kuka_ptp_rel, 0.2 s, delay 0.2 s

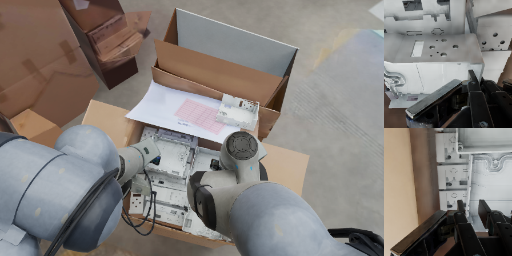R joints 77 17 -47 -150 25 164 17, 414 -130 244, 10 -4 -99, 17 99 -3, 25. L joints -34 34 18 -150 11 209 -22, 480 165 173, 42 -7 -90, 17 99 0, 3. Camera 151 -24 1148, 42 3 -91, 8 -100 0

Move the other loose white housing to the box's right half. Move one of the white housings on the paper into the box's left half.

R: PTP_REL {A1 -1.74, A2 -1.50, A3 -1.33, A4 4.09, A5 -2.09, A6 -6.64, A7 -0.46}
R: GRIP(30.8)
L: PTP_REL {A1 0.23, A2 -0.31, A3 -0.19, A4 -0.01, A5 0.10, A6 -0.46, A7 0.11}
L: GRIP(25.1)
